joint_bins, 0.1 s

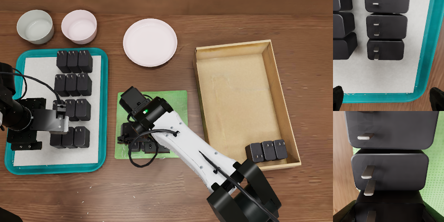R joints 44 122 96 -64 0 -48, 302 24 70, -1 -2 -100, 100 3 -1, 56. L joints 16 101 83 -74 -1 104, 307 337 147, -2 1 -100, -100 -5 2, 83. Camera 149 2 877, 28 0 -96, 1 -100 1

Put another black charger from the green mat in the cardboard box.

124 119 132 113 128 123 112 128 128 128 128 128 128 228
